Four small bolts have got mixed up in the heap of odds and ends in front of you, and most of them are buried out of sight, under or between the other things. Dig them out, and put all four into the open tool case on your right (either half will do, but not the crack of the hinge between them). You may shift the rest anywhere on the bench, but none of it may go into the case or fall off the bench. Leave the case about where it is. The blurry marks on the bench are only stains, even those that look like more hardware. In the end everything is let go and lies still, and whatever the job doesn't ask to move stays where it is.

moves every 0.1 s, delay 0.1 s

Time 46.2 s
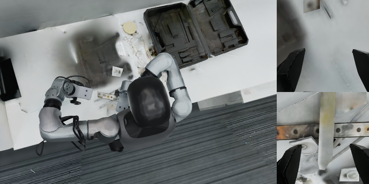C578 R516741285499600492404502527064e549679310 L468742285531595492480498402066e452675249

R500501498
R500501498
R500501498
R500501498
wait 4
R499509498500502500481
R498517496500503500481
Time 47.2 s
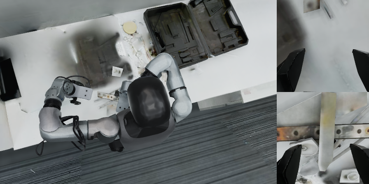C578 R516741284499600491404502527059e549680310 L468742285531595492480498402066e452675249

R498520498501504499490
R498517502502503500500
R499514503502502500500
R500512503
R500511503
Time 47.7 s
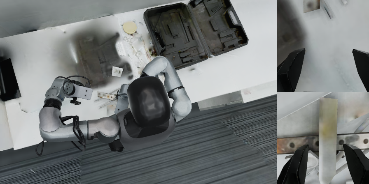C578 R516748282499600491405502531045e547685309 L468742285531595492480498402066e452675249

R500507503
R500507502
R500507501
R500509501
R500506501
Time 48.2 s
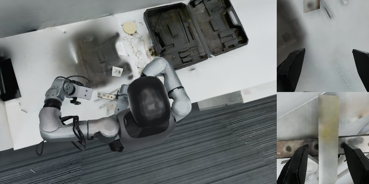C578 R516751283499600491405502531045e547687308 L468742285531595492480498402066e452675249

R500504501
R501503501
R501503501
R502503501
R502503501
